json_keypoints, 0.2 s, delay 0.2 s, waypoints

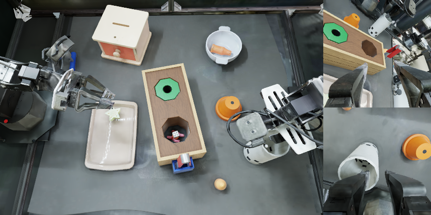R -90 -245 141, 0 2 -100, 94 33 0, 26. L -36 146 207, -10 -95 -31, -74 -13 66, 43. Camera -249 1 696, 37 4 -93, 2 -100 -4
{"right": {"points": [-89.4, -247.3, 261.5, -111.5, -252.4, 141.4, -68.2, -237.4, 141.5]}, "left": {"points": [-23.7, 259.5, 243.7, -59.4, 141.8, 227.6, -13.2, 150.2, 186.1]}}

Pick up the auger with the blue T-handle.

{"right": {"points": [-89.8, -250.3, 306.5, -111.4, -257.8, 186.4, -68.2, -242.0, 186.5]}, "left": {"points": [1.1, 275.7, 251.0, -23.7, 159.0, 216.5, 22.3, 178.2, 177.2]}}
